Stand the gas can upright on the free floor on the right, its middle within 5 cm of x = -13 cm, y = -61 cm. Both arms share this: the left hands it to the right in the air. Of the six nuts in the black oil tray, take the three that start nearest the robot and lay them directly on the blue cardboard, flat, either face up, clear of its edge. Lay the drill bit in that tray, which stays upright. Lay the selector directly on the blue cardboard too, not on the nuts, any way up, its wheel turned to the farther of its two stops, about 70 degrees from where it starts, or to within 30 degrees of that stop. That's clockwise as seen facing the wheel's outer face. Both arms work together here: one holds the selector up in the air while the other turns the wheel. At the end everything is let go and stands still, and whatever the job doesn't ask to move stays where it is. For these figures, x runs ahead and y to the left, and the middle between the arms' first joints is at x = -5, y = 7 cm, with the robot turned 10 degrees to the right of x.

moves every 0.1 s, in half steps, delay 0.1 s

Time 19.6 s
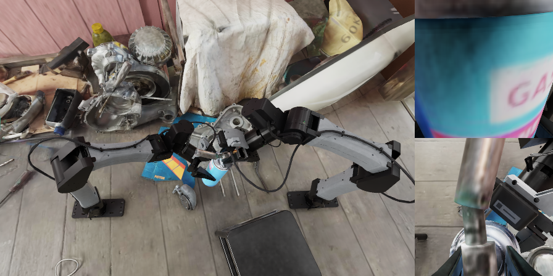C564 R513661313430569482476502597027 L511689311584527454457484411066

R506516500500506496474 L498496498
R506516500500506496474 L498496500
R506516500500504496474 L498496500
R506516500500504496490 L498496500500500498533
R506516500500504496490 L500496500500500498533
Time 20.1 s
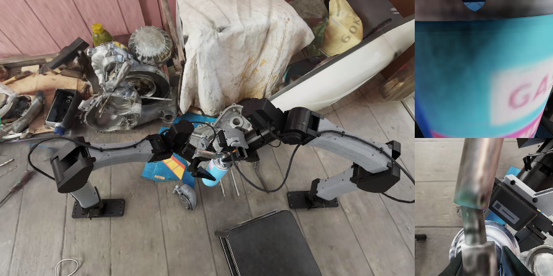C564 R513661313430569482477502597027 L511689311584527454456484411068

R504514502 L498498500500500500526
R502500500 L500522502498498506500
R500492498 L500544504495496512500
R500492498 L500548506495494514500
R500484498 L489546511495494514500
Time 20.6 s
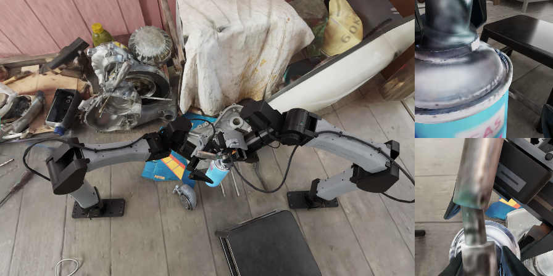C564 R514664314432572483478503597027 L511682310585523452453489412097

R500476498 L478544518495494514500
R504468500 L451540532495496514500
R504458504501502508490 L426534544497496512500
R513442511503500512490 L414542547501500516500
R525430518503500514490 L415558537502506522500
R544424528505508512490 L434574519512516529496
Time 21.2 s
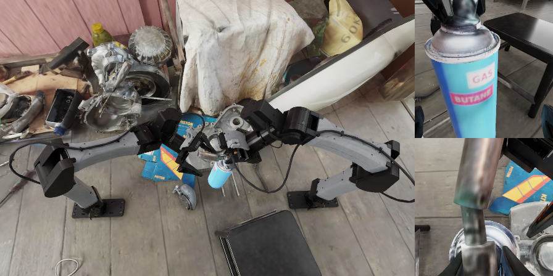C564 R517663313435574481478505597027 L500680315583527452454485413097

R555420538505516514490 L453570512522522528500
R578428550505536510490 L467574507532530527494
R599432562508554507490 L473598510533534535500
R618444575508576501490 L473614514537534541494
R630462584506592494490 L471618512539536543500
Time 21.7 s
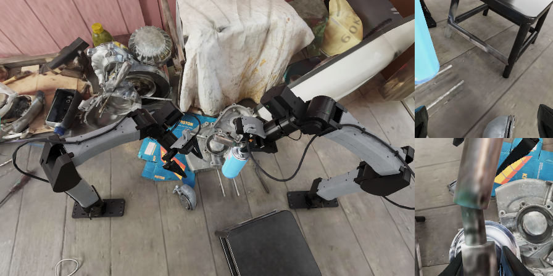C564 R533656323436577497501505600027 L489685314564550441443480420088

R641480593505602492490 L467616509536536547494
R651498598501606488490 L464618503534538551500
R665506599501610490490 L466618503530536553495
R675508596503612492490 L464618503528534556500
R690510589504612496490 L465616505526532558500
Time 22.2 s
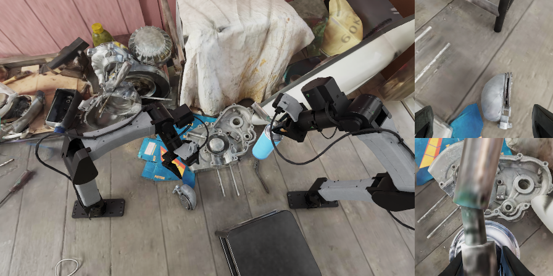C564 R563656341455582534563502578027 L485694312538573443430482431080

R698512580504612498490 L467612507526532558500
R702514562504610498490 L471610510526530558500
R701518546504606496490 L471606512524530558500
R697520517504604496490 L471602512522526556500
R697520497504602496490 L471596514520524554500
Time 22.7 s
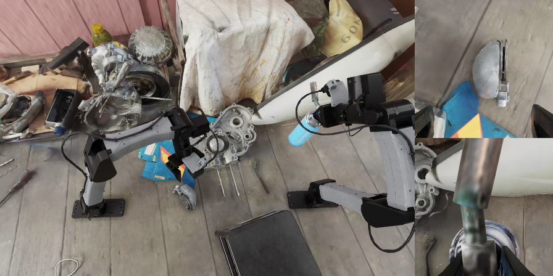C564 R604661353491584554599502514027 L485703311508587452423475442080

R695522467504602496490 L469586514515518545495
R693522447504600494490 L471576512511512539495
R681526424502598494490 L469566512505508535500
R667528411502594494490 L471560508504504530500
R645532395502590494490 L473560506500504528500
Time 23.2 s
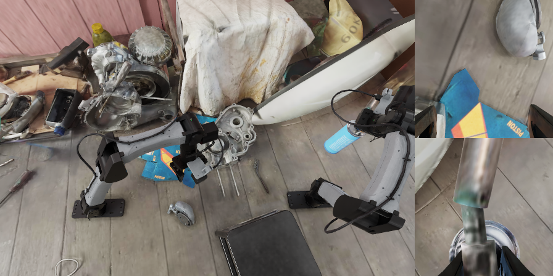C564 R643668342528584546584502445026 L484706312497591458422472445076

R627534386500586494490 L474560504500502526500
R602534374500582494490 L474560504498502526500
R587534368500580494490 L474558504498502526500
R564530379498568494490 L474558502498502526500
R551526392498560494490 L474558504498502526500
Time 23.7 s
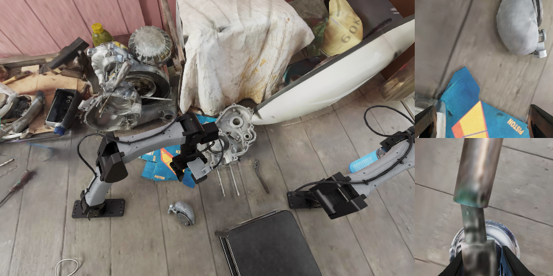C564 R664677318547585523541502409026 L484706312497591459421472445076

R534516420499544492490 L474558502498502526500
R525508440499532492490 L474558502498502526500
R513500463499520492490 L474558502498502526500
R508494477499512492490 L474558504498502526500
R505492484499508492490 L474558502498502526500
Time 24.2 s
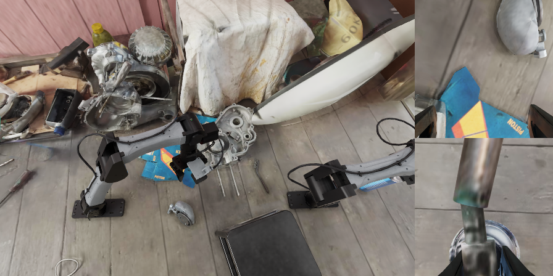C564 R669681309550585514525501403026 L484707313496591459422472445076

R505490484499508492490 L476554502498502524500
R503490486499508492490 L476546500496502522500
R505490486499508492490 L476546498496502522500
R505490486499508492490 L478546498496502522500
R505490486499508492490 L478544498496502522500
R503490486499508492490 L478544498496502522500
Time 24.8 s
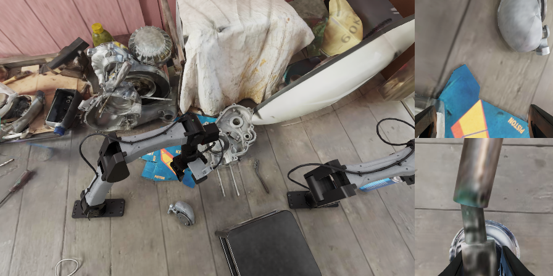C564 R669681308550585514525501403026 L484708313494591459422470445076

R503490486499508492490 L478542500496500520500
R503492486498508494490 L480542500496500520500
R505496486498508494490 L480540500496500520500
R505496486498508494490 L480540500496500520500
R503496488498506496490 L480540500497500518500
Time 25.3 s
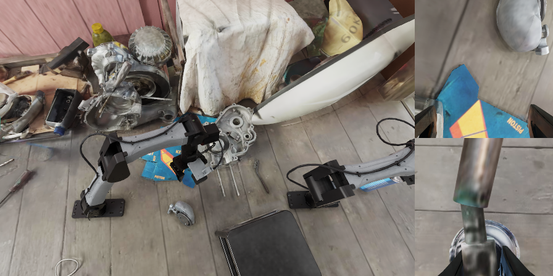C564 R669680308552585514524501403026 L484708313493591459422470445076

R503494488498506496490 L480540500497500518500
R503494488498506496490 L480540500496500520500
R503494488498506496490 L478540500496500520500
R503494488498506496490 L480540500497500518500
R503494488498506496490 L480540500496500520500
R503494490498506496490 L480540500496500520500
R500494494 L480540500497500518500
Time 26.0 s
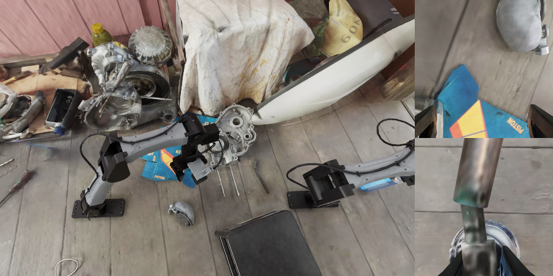C564 R669680307552584512522500403026 L484708313493591459422470445076

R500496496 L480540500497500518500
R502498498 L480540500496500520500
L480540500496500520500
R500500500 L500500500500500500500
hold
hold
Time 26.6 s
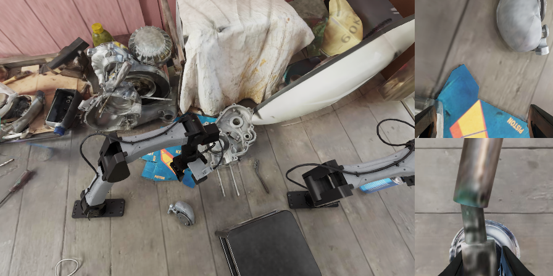C564 R669680307553584511521500402026 L484708313494591459422470445076

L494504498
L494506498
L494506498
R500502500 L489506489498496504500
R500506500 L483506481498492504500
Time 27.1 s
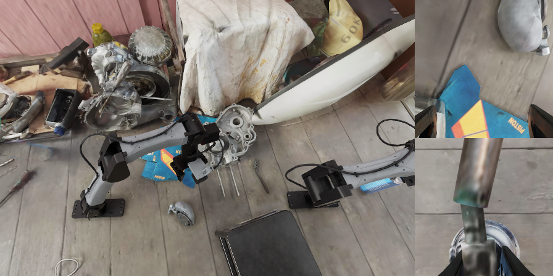C564 R669680307553584511520500402026 L484708313495591459422471445076

R500512502500498500490 L465510459493482508500
R500518502 L453514440489474511500
R498522504500496500490 L444518427487466515500
R498524504 L440520421485460517500
R498524504 L445524428484460519500
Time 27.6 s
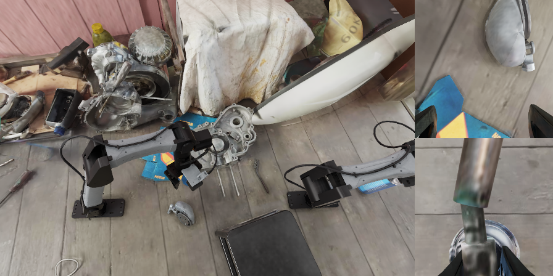C564 R669683307554583511520500402026 L478708303502590457428472437076

R498522504502494500490 L453530436484464519500
R498516504 L466534451486470519500
R497512508502494500490 L471538460488474519500
R500506506 L476534472491480517500
R500504506 L476530478493484515500
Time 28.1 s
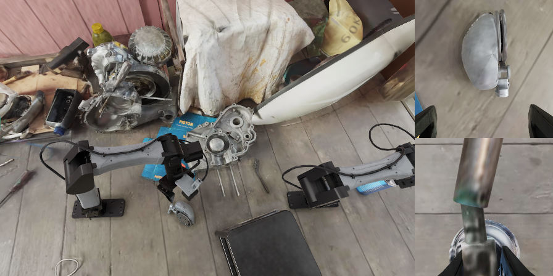C564 R669686306555583511521499402026 L475711295506588453439466428076

R500504506500494502536 L479524484493490513500
R500504506500494502536 L479520488495492512500
R498506506500494504528 L481518490495494512500
R496510506500494506500 L479518492497496512500
R496510506500494506500 L479518492497496512500
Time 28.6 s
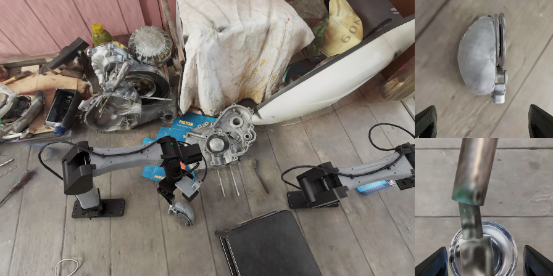C564 R669686307556582512521499402062 L475712294507588452441465427076

R496510504500496506500 L479518492497496512500
R496510504500496506500 L479518492497496512500
R490502503500494506500 L479520492497496512500
R486492503500494506500 L479518492497496512500
R472468498500496506500 L484516495497498510500
R464442495 L486514495497498508500
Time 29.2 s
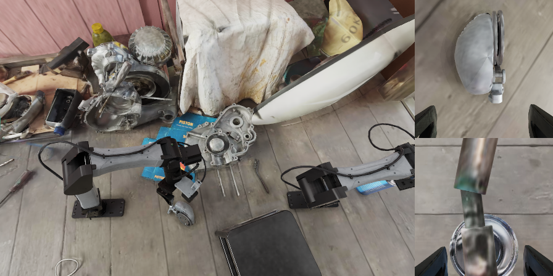C564 R667685306554583511521499402062 L474712293506587452443464427076

R468424497 L486514495497498508500
R474422500500496502500 L486514495497498508500
R487430507500492504500 L486514495497498508500
R499434514500486502500 L486514495497498508500
R509450519500484504500 L490510497498498506500
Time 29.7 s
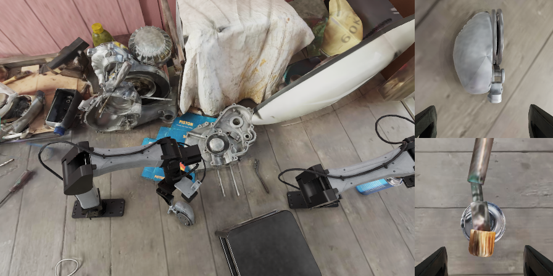C564 R662669305557582512521499402062 L473713293505587452443463427076

R510460521500482506500 L494508500
R507474519502482506500 L496506500
R505484518502484506500 L496504500
R499496516501486508500 L498504500
R499500512499490508500 L498504500
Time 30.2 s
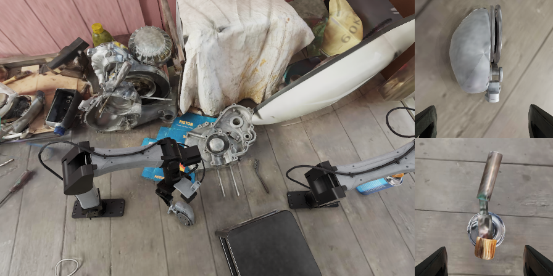C564 R664661307557581515527499404062 L472714293504587451444462427076

R499504510499492508500 L498504500
R497504508499492508500 L498504500
R497506508500494506500 L498504500
R497504508502494506500 L498504500
R499506508502494506500 L498504500
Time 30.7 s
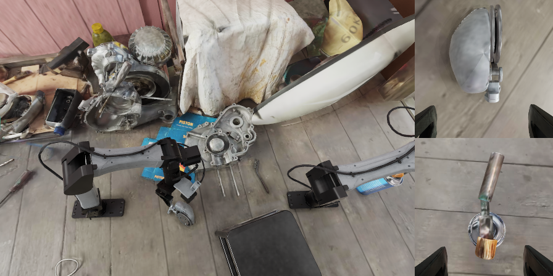C564 R664661307556581515528499404062 L472714293504587451444461427076

R499506508501494508500
R499506508501494508500
R499506508500494506500
R497504508500494506500
R497506508500494506500
R500506506500494506500
R497506512500492506500 L500508500
R492506519499488508500 L502512498
R483506539500476506500 L503526490
R474506554500468506500 L505536484
R460506569498456504500 L504548474
R450506578498448502500 L504554472
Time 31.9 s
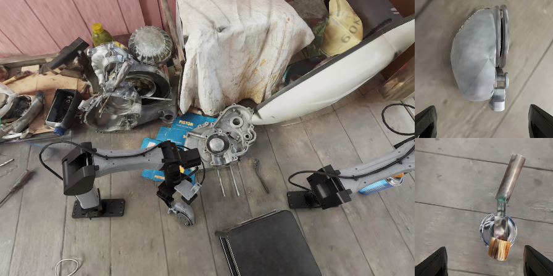C564 R661661315553581523542499409062 L474718291507587452443464426076

R433506587496436500500 L502556472499500508500
R425510592494428498500 L498554474499498508500
R417514592490422495505 L497542482499498508500
R413516585489420493505 L497532488499498508500
R410516577487420489500 L498522494500498506500
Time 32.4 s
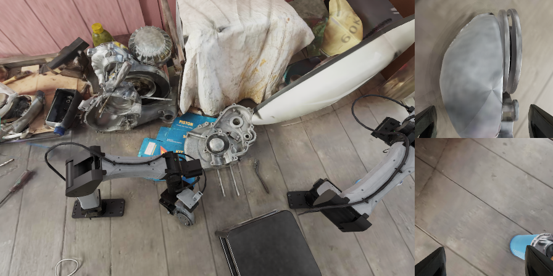C564 R646658334540578548580495440066 L475726287506587452443463426076

R406514571487420485500 L496518496
R403514561489420483500 L496514498500500506460
R401514554490420479500 L498512498500502504460
R396514548490420477505 L498512500500502504460
R392514544492420473505 L498512498500502504460
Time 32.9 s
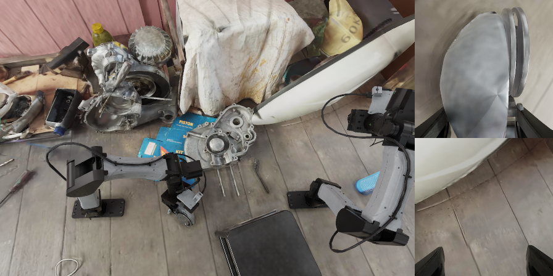C564 R624657349517574566598484492069 L474727286506587452444463426054

R391514536494420471500 L498510498500502504460
R389514529494422469500 L498510498500502504460
R384514523497422468500 L498504500500500504490
R380514519499422466500 L498496500498498504490
R377516512503422464505 L498474504498492504490
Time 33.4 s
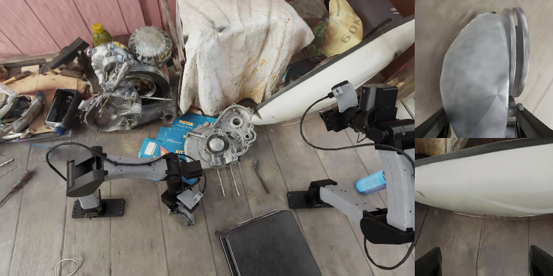C564 R599654355490568572584467543071 L474727286506587452444463426054

R375516506507422462505 L500452506498488502490
R370516496509424461500 L501426510496480500490
R367520488511424459500 L513402519497474492490
R363520479515424457500 L524386532497462484490
R362518473519426457500 L527384538496454480490
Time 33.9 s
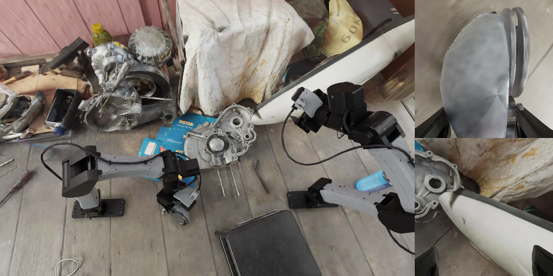C564 R570653354465565568544447573075 L470720288505587452456458420054

R359516461525426458505 L519396542491444481490
R357512453529428458505 L513406545489438485490
R358512445533430458500 L506416547485432487490
R358512441535434461500 L498424546483430489490
R361514435539438461500 L495432544483428491490
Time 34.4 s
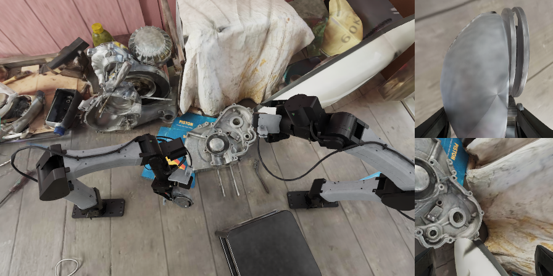C564 R538655343446562557493429570080 L469706298528586457489458410054

R361518433541442463500 L495432544483428491490
R365528431543446463500 L496430546483428489490
R369534430543450463500 L496430548483428489490
R379542432543456463500 L494430550483428489490
R386546439543462465500 L492432550485428489490
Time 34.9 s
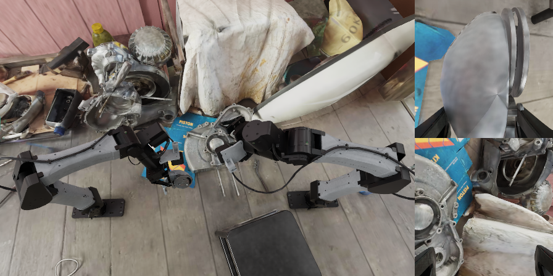C564 R509659327437559551458419542080 L466698308548583470530453417054

R402550450541470467500 L494434550487432489490
R411552457539474469500 L492438548489434491490
R424550466534480473500 L495446544491444491490
R432548473530482474500 L495452540495452492490
R445544480526486478500 L497458532499466492490
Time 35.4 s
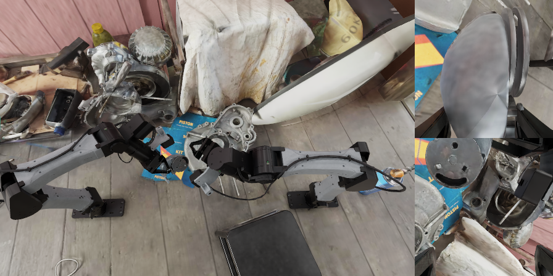C564 R491668318437557552442420517080 L464691316558580485558446439054

R453540482522490482500 L498462526501474492490
R467534485515492483500 L502466520505484492490
R475528488513494487500 L505466516507490490490
R483520491509494489500 L505466514509496491490
R487518491507496490500 L505466512509498489490
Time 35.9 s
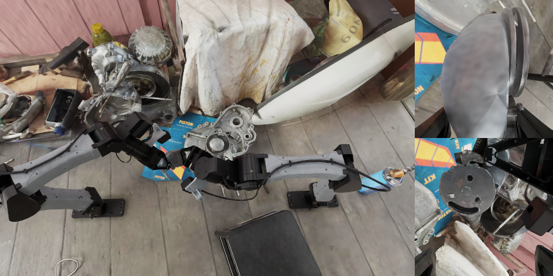C564 R486671317438556555437422508080 L463690317558581488565445447054

R487518489505496490500 L505466512511498489490
R489520489505496490500 L505466512511498489490
R489522489503496490500 L505466512511498489490
R491524489503496490500 L505468512509500489490
R491522489503496490500 L505468512509500491490
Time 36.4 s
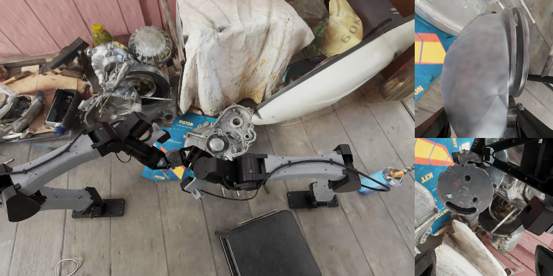C564 R486671317438555556438422508080 L463689318559580489565445447054

R489524489503496490500 L505472510509500491490
R489522489503496490500 L505472508509500491490
R489522489503496490500 L505474508509500493490
R491522489503496490500 L505474508507500492490
R491522489503496490500 L505476508507500492490
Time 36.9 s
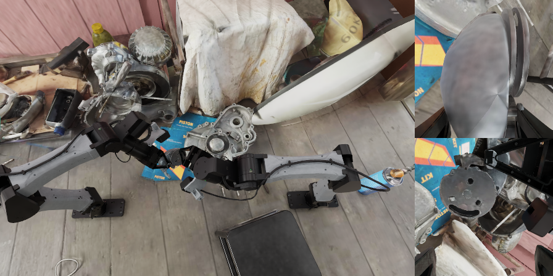C564 R486671317438555556438422508080 L463689318559580490565445447054

R491522489503496490500 L505476508507500492490
R491522489503496490500 L505476508507500492490
R491522489503496490500 L505476508507500492490
R491522489503496490500 L505476508507500492490
R493520491503496492500 L506476506507500492490
R496512494502498494500 L506478506506500494490
R498504498 L506482504504502494490
L506484506
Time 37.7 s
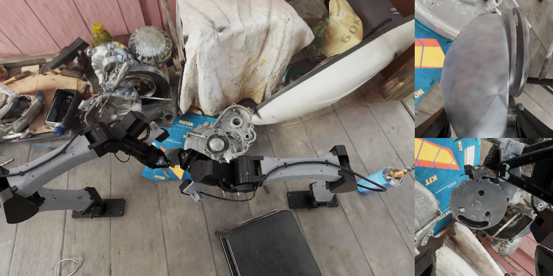C564 R485673316439557555435424506080 L463688318561579491564445447054

L506484504
L506484504
L506484502
L506484504
L506484502
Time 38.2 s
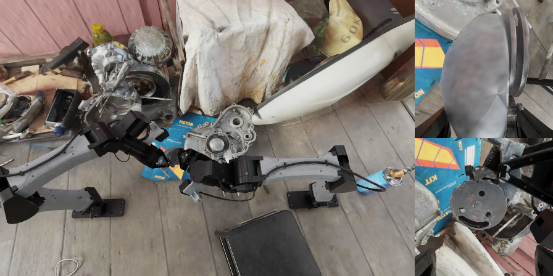C564 R485674316439557555434425506080 L463688318561579491564445447054

L506484502
L508484503
L508484503
L506484502
R500510504498500500500 L506484502
R497522510494500500500 L508484503
R489534513492500503500 L508484503
R481548517489500507500 L506484502
R480564521488500505505 L508484503
R482576527488502501505 L508484503
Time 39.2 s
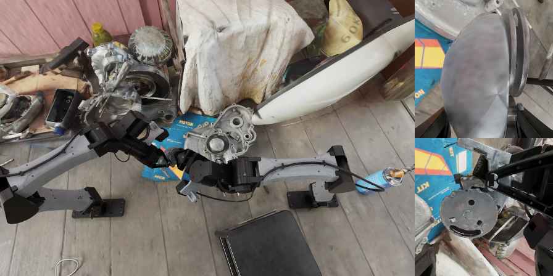C564 R481674316435554554439421506081 L463688318561579491564445447054

R480566530490500499500 L506484502
R478552530492500499500 L506484502
R480546529494498498500 L508484503
R482540529 L508484503
R486530523 L508484503
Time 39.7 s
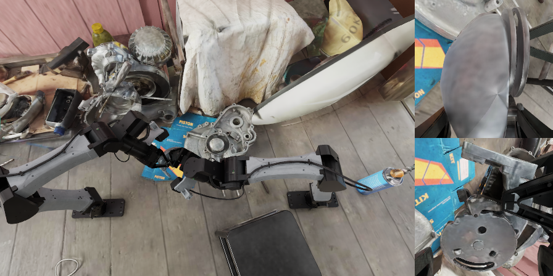C564 R476683320435555553440420509085 L463688318561579491564445447054

R490520521 L506484502
R493508515 L506484502
R495502514 L506486502
R497500514496500504495 L506488502
R497500514496500504495 L506488502
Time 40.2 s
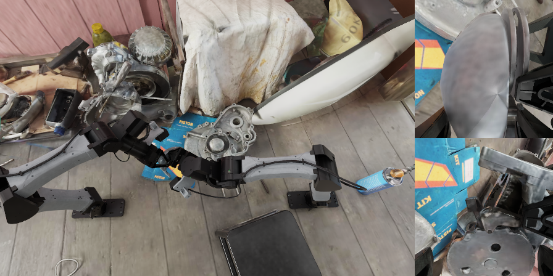C564 R475686321435556552439421508084 L463688318561579491564445447054

R497500514496500502490 L506488502
R497500514496500502490 L506488502
R497502514496500502490 L506488502
R499504514496500502490 L506488502
R501508514496500500490 L504490500
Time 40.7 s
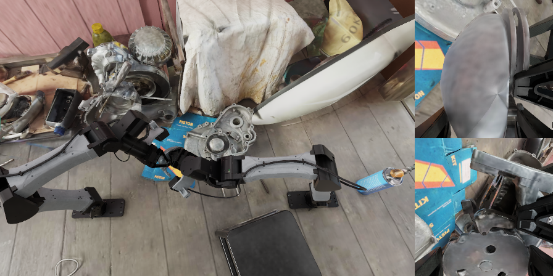C564 R474685321435555552440420508067 L463687319561579491564445446054

R503510514496500500490 L504492500
R501510512496500500495 L504492500
R503510512496500500495 L504492500
R503510512492504503495 L504492500
R503510512485510507505 L504492500
